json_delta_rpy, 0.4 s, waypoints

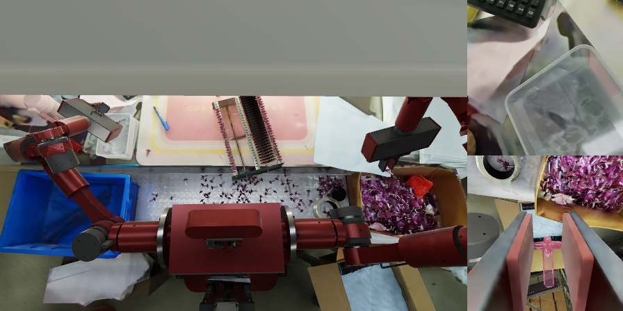R 224 -470 368, -39 -20 -90, 22 -97 12, 16. L 448 413 279, 58 -2 -81, -50 -80 -34, 92. Base. Camera 65 -20 1036, 28 0 -96, -2 -100 0

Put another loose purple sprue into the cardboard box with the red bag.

{"right": {"position": {"x": -5.1, "y": -29.7, "z": -21.0}, "rotation": {"roll": -0.6, "pitch": -0.9, "yaw": -2.4}, "grip": 0.00}, "base": {"forward": 0.0, "left": 0.0, "turn_left": 0.1}}
